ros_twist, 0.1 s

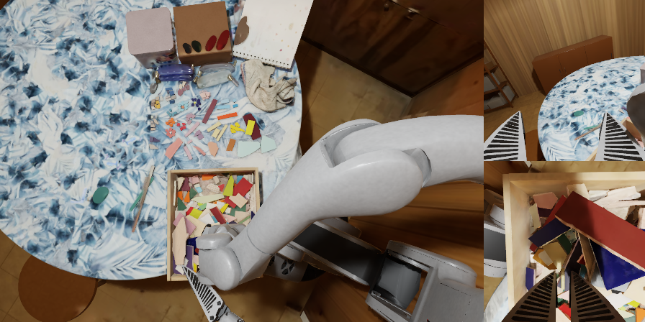R 402 87 89, -5 -7 -100, 87 49 -8, 19. L 471 227 392, 93 -1 -37, -13 -95 -30, 119. Camera 429 -25 954, 5 -11 -99, -90 -44 0

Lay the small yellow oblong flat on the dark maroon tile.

right_twist: {linear: {x: 0.000, y: 0.000, z: 0.000}, angular: {x: 0.00, y: 0.00, z: 0.00}}
right_gripper: {position: 0.014}
left_twist: {linear: {x: 0.000, y: 0.000, z: 0.000}, angular: {x: 0.00, y: 0.00, z: 0.00}}
left_gripper: {position: 0.119}
